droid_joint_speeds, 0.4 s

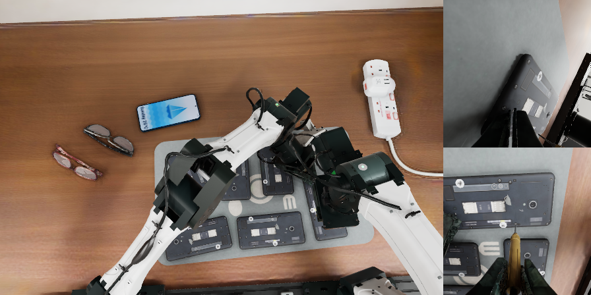R joints 16 72 50 -69 0 103, 175 -196 103, -2 0 -100, -100 -7 2, 10. L joints -46 148 118 -54 51 -7, 267 -198 21, -50 -60 -63, -41 -48 78, 0. Camera 35 20 886, 34 0 -94, -3 -100 -1

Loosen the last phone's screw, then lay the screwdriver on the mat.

[-0.01, 0.01, -0.02, 0.03, 0.00, -0.01, 1.00, 0.00, 0.00, 0.00, 0.00, 0.00, 0.00, 1.00]
